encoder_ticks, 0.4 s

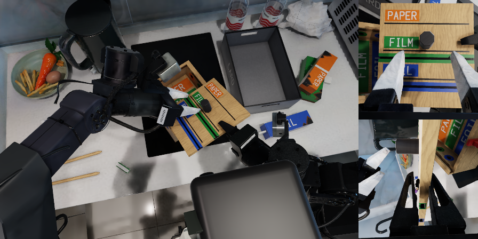R joints 63 81 -27 -38 -40 86, 265 -92 230, 81 39 -44, -35 -28 -89, 9. L joints -38 110 -101 30 -35 16, 343 -28 253, -2 -84 -55, -88 -24 40, 47. Camera 162 40 743, 29 -7 -96, -24 -97 0
2770,2966,1738,1617,1593,3026,9,1619,3299,901,2386,1651,2230,47

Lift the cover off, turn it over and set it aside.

2771,2961,1735,1609,1592,3028,0,1617,3299,900,2389,1650,2231,48
